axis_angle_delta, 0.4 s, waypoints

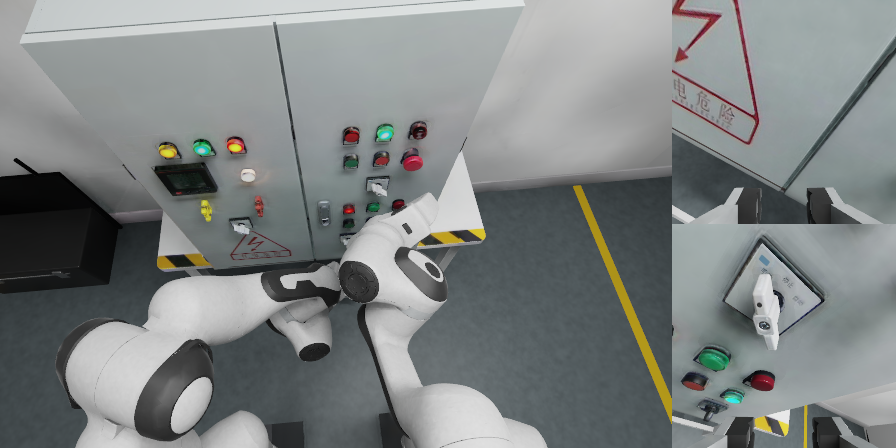R 446 -165 424, 69 -40 -60, 12 -76 64, 32. L 436 55 131, 84 6 -54, 29 -89 36, 26. Camera 68 -13 1174, 44 -2 -90, -9 -100 -2

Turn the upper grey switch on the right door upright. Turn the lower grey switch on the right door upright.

right position: 0.7 2.7 1.4; rotation: -0.34 -0.85 0.40 18.3; gripper: 3.2
left position: 1.0 -9.5 1.3; rotation: -0.55 -0.83 0.06 30.9; gripper: 3.2
